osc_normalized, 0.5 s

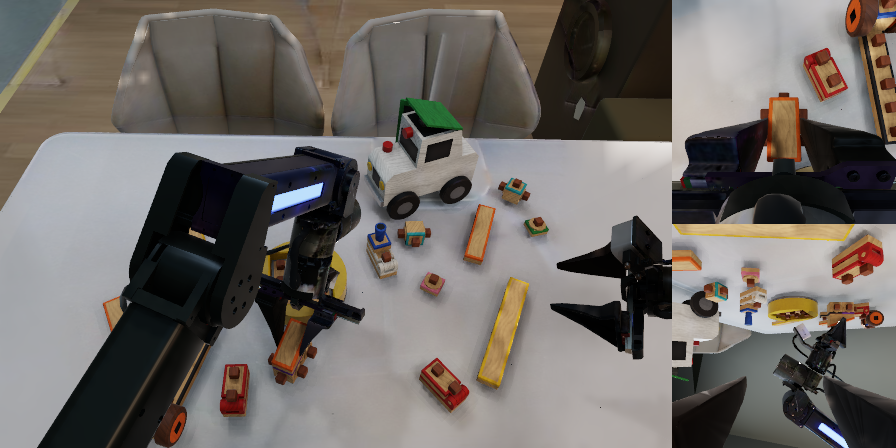R 312 -294 175, 43 79 -43, -88 48 1, 62. L 328 53 66, -45 25 -85, 49 87 0, 31. Camera 5 27 702, 64 -7 -76, -11 -99 0

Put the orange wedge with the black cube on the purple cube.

[0.048, 0.013, -0.129, -0.079, 0.283, -0.342, -0.50, 0.004, 0.000, -0.054, 0.001, -0.007, 0.008, -0.23]
